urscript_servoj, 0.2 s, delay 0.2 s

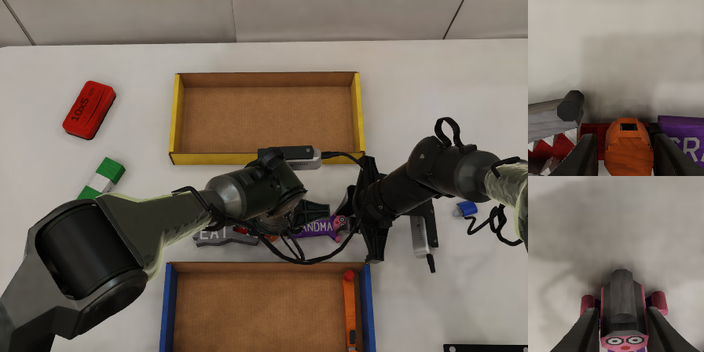R joints 19 108 -47 41 35 74, 267 -123 33, -1 43 -90, -100 0 1, 24. L joints -53 125 -80 5 48 -58, 265 -11 28, 9 1 -100, 5 -100 -1, 31. Camera -9 -11 857, 40 2 -92, 0 -100 -2
servoj([0.3274, 1.8842, -0.8247, 0.7162, 0.6104, 1.2843]) # right
rq_move(194) # right
servoj([-0.9193, 2.1803, -1.4046, 0.0897, 0.8354, -1.0058]) # left
rq_move(176) # left

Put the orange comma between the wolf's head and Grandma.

servoj([0.3552, 1.8879, -0.8311, 0.7220, 0.5969, 1.3079]) # right
rq_move(153) # right
servoj([-0.9146, 2.0863, -1.4681, 0.0804, 0.9774, -0.9786]) # left
rq_move(178) # left
